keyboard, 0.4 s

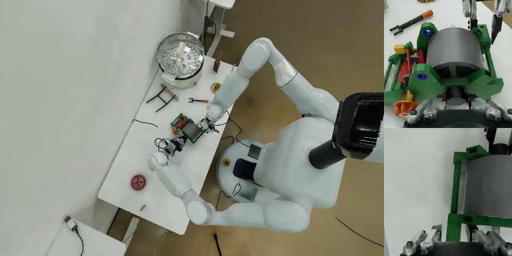R 77 1289 285, -17 97 -19, -77 -1 63, 37. L -54 1285 235, 45 71 54, 72 7 -69, 28. Camera 1336, 0 97 23, 100 0 0

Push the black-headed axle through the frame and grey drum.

R> d4 r30 w6 L> x28
